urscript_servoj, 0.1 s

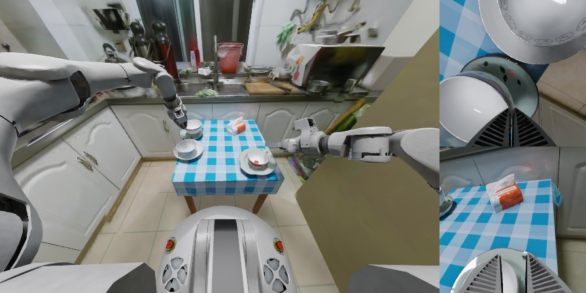R joints -68 -60 27 -134 107 -58 -32, 508 -232 124, 70 34 -63, 27 -94 -21, 35. L joints -49 39 108 -61 15 -33 -57, 712 257 91, 35 -1 -93, -47 86 -19, 3. Base. Head 0 42. Camera 41 25 535, 74 0 -67, 1 -100 1
servoj([-1.1811, -1.0532, 0.4714, -2.3387, 1.8629, -1.0036, -0.5548]) # right
rq_move(181) # right
servoj([-0.8496, 0.6856, 1.8853, -1.0571, 0.2561, -0.5772, -0.9917]) # left
rq_move(249) # left
set_base([0.000, 0.000, 0.0000])
set_head([-0.0010, 0.7405])

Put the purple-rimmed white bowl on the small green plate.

rq_move(177) # right
servoj([-0.8234, 0.6884, 1.8937, -1.0550, 0.2733, -0.5458, -0.9694]) # left
rq_move(255) # left
set_base([0.000, 0.000, 0.0006])
set_head([0.0000, 0.7388])
